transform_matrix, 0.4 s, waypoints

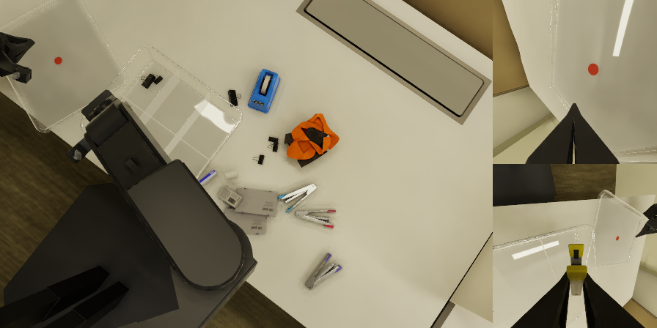R 407 111 106, -5 48 -88, 15 87 47, 17. L 431 411 53, 70 1 -71, -71 0 -70, 0. Camera 432 -232 832, 10 7 -99, 60 -80 0
right matrix: -0.987 0.154 -0.045 0.407 0.114 0.871 0.478 0.111 0.113 0.466 -0.877 0.106; gripper: 0.017
left matrix: 0.000 -0.711 0.703 0.431 -1.000 0.005 0.005 0.411 -0.007 -0.703 -0.711 0.053; gripper: 0.000

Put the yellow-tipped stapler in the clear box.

right matrix: -0.996 0.072 -0.053 0.407 0.036 0.868 0.496 0.134 0.082 0.492 -0.867 0.108; gripper: 0.004
left matrix: 0.000 -0.711 0.703 0.431 -1.000 0.006 0.005 0.411 -0.008 -0.703 -0.711 0.052
